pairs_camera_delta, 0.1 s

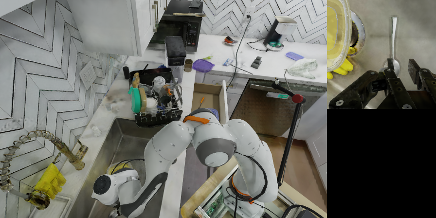R -230 505 885, 0 65 76, 47 67 -57, 28. Camera 872, 0 -65 -76

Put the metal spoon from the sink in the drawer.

position x=+2 y=+3 z=+2 rotation rx=-0.3 ry=+0.0 rz=-0.1 grip=-1
